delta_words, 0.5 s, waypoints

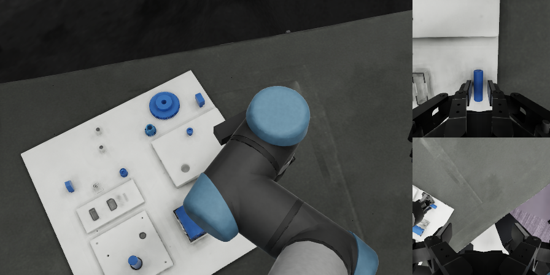R 288 458 159, 1 100 1, 88 0 -47, 85. L 89 743 234, 0 100 1, 87 0 50, 25. Camera 777, 0 91 40, 100 0 0

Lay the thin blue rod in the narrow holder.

R right 0 L left 1 down 3 near 1 tipaway 0 close 25
